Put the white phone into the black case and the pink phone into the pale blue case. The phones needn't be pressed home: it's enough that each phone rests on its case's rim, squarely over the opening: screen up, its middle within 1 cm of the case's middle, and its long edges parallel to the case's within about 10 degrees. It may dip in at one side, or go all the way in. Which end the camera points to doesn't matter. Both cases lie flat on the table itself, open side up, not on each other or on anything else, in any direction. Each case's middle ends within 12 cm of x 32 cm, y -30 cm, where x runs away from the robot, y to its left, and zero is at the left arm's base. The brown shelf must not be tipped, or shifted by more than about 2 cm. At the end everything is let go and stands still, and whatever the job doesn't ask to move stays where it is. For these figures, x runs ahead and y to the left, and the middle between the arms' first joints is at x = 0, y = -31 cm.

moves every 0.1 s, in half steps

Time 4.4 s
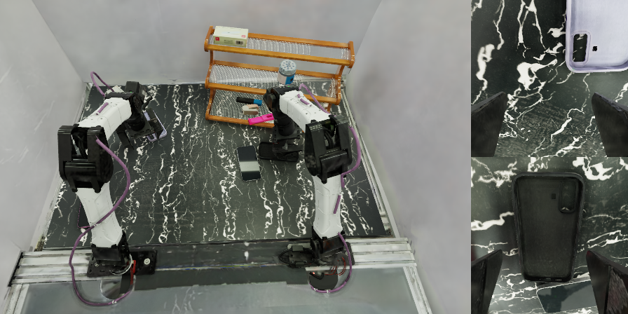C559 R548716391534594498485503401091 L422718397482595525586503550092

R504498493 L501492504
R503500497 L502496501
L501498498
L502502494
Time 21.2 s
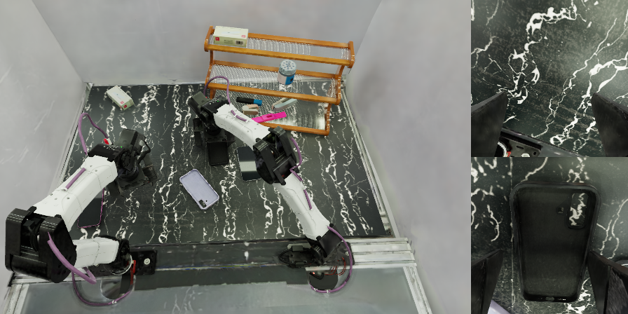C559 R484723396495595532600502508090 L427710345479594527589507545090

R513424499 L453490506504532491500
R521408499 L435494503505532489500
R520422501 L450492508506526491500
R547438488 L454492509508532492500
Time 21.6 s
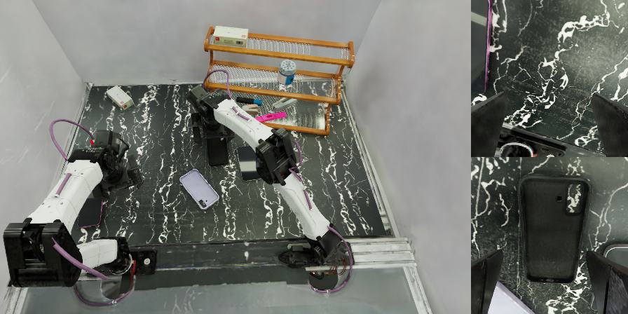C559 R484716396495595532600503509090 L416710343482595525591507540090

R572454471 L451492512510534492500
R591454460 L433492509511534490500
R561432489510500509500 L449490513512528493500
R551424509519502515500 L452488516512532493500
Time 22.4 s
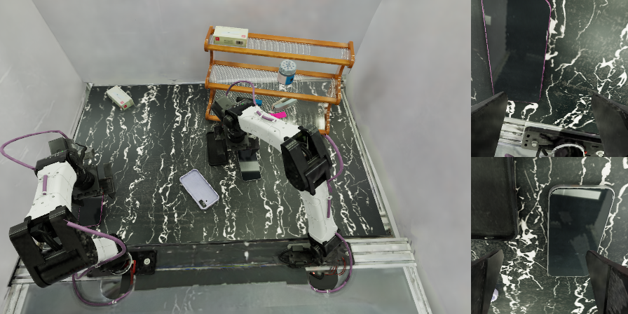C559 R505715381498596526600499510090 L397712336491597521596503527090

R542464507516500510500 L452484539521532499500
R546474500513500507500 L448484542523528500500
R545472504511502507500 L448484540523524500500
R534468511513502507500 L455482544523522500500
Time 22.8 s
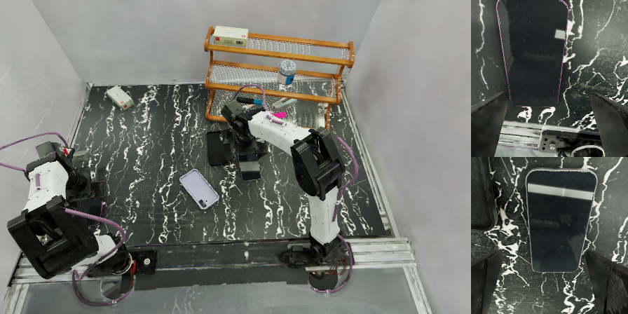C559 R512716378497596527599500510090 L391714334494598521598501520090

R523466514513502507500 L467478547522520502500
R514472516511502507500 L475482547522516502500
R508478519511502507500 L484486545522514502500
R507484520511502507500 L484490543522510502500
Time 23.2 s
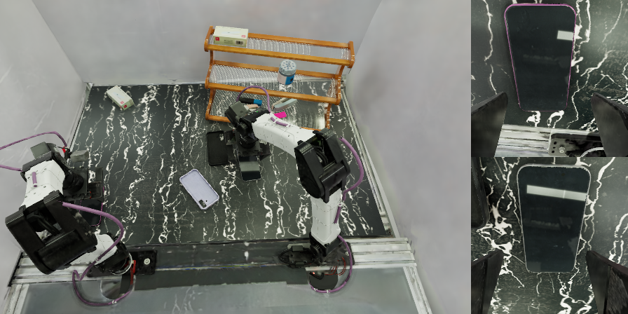C559 R514717377496596528599501510090 L388715335495597522599502516090

R510486517509502504500 L485496542522508502500
R509484519509502504500 L486500536521508499500
R509482521511502505500 L489506532519508499500
R508478523511504505500 L495506528516508496500
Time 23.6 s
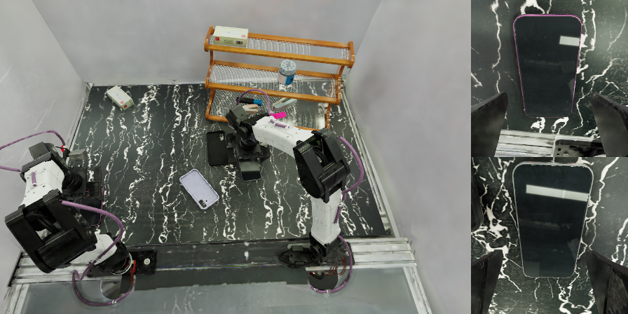C559 R514720376496596528599501511090 L386715337493597525599503516090

R509474521509504504500 L499504527516508496500
R506468524511504505500 L499498527516508496500
R506466524511504505500 L499494527515508498500
R506468522509504504500 L500494525515506498500
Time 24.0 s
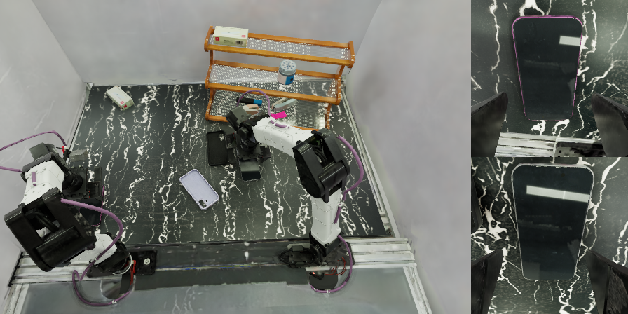C559 R514720377496596528599501511090 L386717337494597525599502515090

R507466520509504504500 L500494525515506498500
R508470519507504504500 L500494523513506497500
R502474515507502504500 L500496516511504497500
R499484510 L501496511507504498500
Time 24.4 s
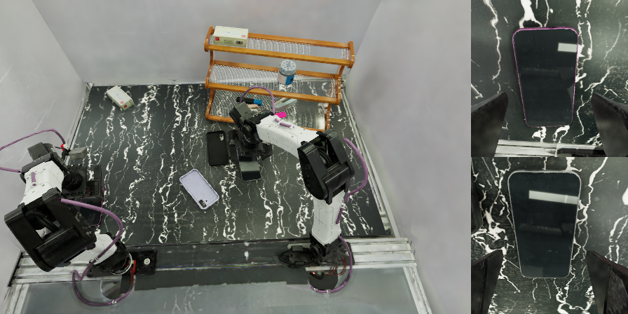C559 R516717378495595531600503509090 L386716339495595530599501513090

R497492505 L501498504
R497496505
R497496505
R497496505
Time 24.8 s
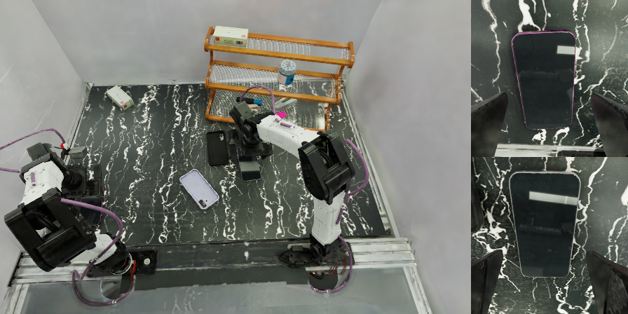C559 R516717379494595532600503509090 L386716340497595532599500512090

R497498503
hold
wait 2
R499508502 L499508489499498502500
R499516504 L497516481499496502500
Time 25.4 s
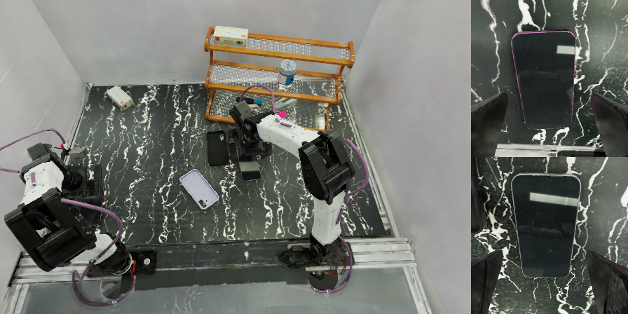C559 R515716379494594532599503509090 L386717339497595531599499512090

R498522506 L495522478
R500530508 L491522485
R501538504 L490520497
R504546501 L493520504
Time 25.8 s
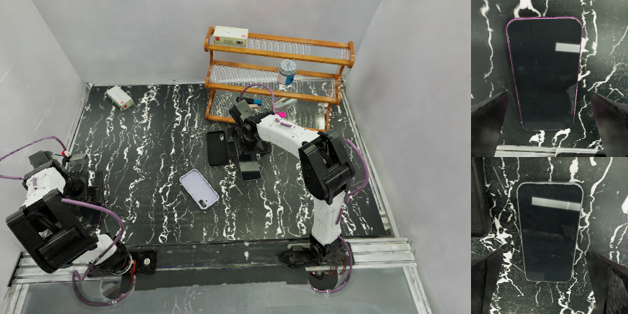C559 R514716381492593535599505510090 L386721336497595530599499514090

R507552496493500494500 L492518506
R511558490491500494500 L492518506
R514562487489500493500 L495520505
R514562485489500493500 L495522503
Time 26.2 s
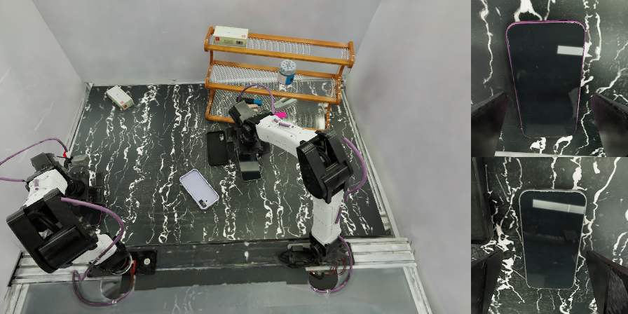C559 R513718382491593536599505510090 L386723336495595532599500513090

R514556485491502494500 L497518503
R514550485491502494500 L495510503
R515546483491502494500 L495506503
R515542483491502494500 L498506501
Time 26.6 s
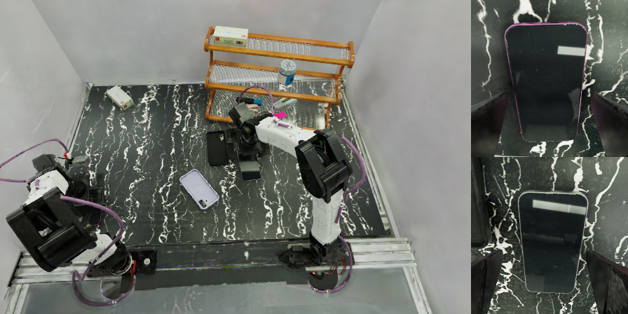C559 R513719382491593536599506510090 L386724337495595532599501513090

R515542483489502493500 L498506501
R515542483489502493500 L498506501
R514538485491502494500 L498504499
R511526489493502494500
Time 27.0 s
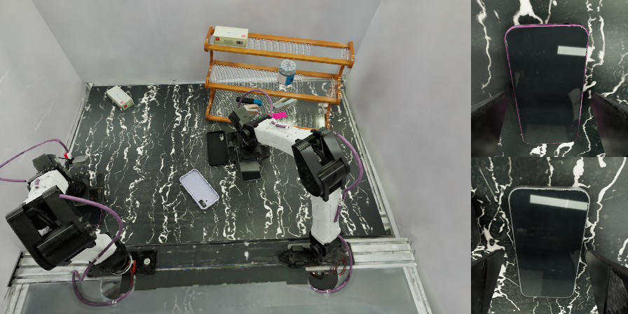C559 R515724380494594532599503510090 L386725337495595532599500513090

R507510496499500498460 L498502499498498499460
R501498504500500500460 L498500499498498499460
R499494504502500501460 L498500499500498500460
R499496502502500501460 L500500500500498500460
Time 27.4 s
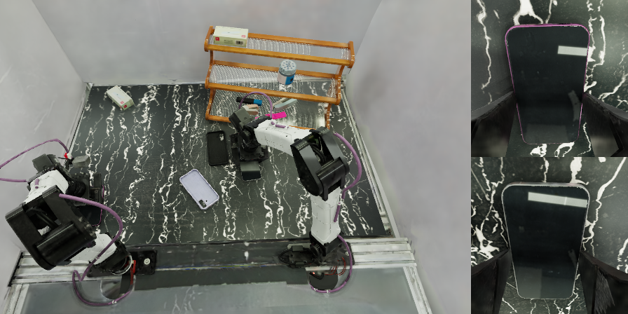C559 R515725380494595532599503510072 L386725337495595531599500513071

R498496501502500501460 L500500500500498500460
R498496501502500501460 L500500500500498500460
R498478501 L500480500
R498462501 L500460500
R497430503 L508422502
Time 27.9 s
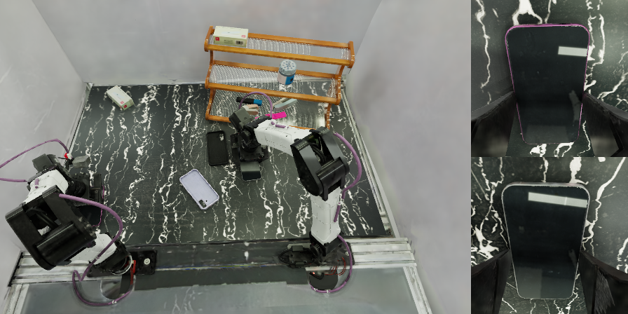C559 R516725379495595531600502510072 L386724336496595530599500513071

R493396504 L515386504500496500490
R476396519 L540394513503492503490
R467414524 L569422512503486503490
R461440521 L600460506498484499490
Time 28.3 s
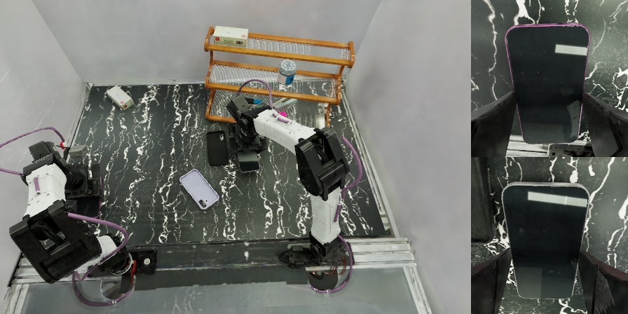C559 R513715383494594533599503510072 L389712339493594533599502515071

R473468507 L578480496495482497490
R468488504494502498490 L572492494495478497490
R464494505492502498490 L572500492494474498490
R455488515 L586500496496474501490
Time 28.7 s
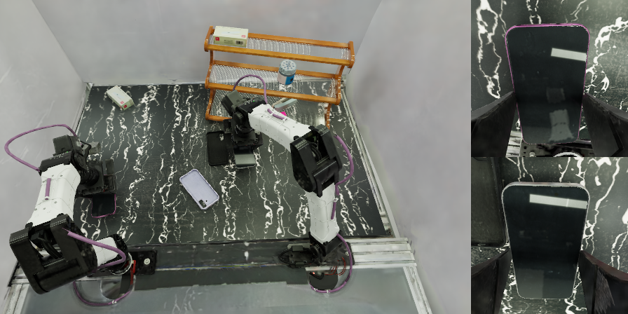C559 R509712387495594532600503509072 L403710341493595531598500521071

R459482514 L573496499498480499490
R458484512 L566494499499474502490
R458488512 L566496499499470502490
R449490520 L581498501499470504490
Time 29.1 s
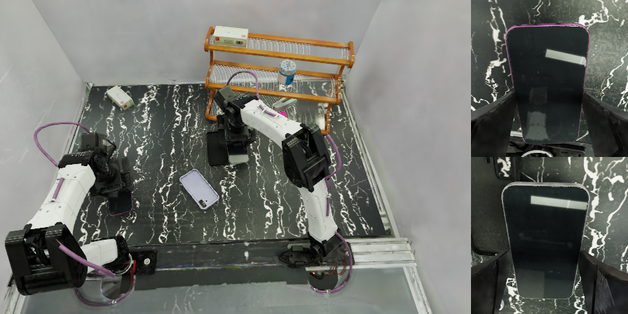C559 R504712390494594532600503509072 L413710342491595530596501527071

R457492513 L568496499499476502490
R461494508498502499490 L560498501499472502490
R463492507 L561496504501470504490
R457490515 L576494510500470506490
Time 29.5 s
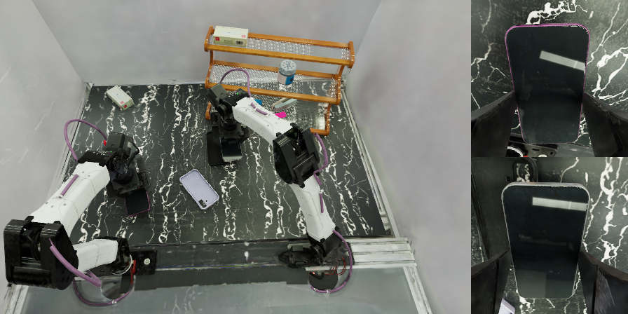C559 R498713394495595532600503508072 L425712343490596528594500534071

R464490511 L563488512503478505490
R470494504 L561480520507474504490
R475496500 L564476525509472504490
R472494503 L578476527511472505490
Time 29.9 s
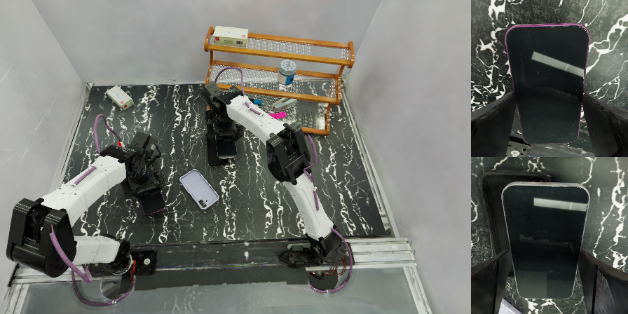C559 R494714397495595532600503508072 L436714344487596525591502540071

R475494502 L567478522509478504490
R478496496498502499490 L563480519509474504490
R481498493 L563478519507474504490
R483500495 L579478523507474504490
